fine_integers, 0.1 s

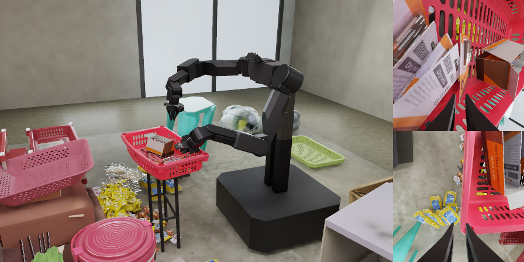R 492 -215 153, 11 -2 -99, 97 21 11, 15. L 520 75 62, 34 -60 -72, 23 -69 68, 13. Camera 1013 1695 797, -31 -89 -34, -94 33 0
49202,-21491,15326,19095,23691,900,1540,52003,7489,6236,23606,4394,3050,1267

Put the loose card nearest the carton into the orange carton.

49191,-21502,15307,19092,23694,870,1614,52330,7483,5975,23648,4347,2978,1324
